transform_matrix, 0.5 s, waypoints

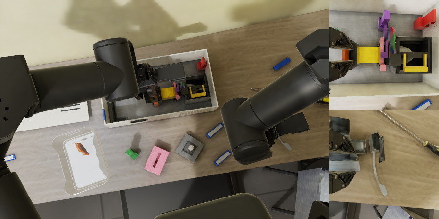R 221 -284 79, 7 -39 -92, -98 -17 0, 33. L 412 32 85, 0 -21 -98, -100 0 0, 22. Camera 202 34 990, 16 -3 -99, -16 -99 0
right matrix: 0.159 -0.985 0.070 0.221 -0.906 -0.174 -0.387 -0.284 0.393 -0.002 -0.919 0.079; gripper: 0.033
left matrix: 0.004 -1.000 0.002 0.412 -0.977 -0.005 -0.212 0.032 0.212 -0.001 -0.977 0.085; gripper: 0.022

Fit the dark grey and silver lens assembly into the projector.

right matrix: 0.155 -0.986 0.067 0.220 -0.907 -0.169 -0.385 -0.286 0.391 -0.001 -0.921 0.075
left matrix: 0.004 -1.000 0.004 0.412 -0.975 -0.005 -0.220 0.032 0.220 -0.003 -0.975 0.085; gripper: 0.000
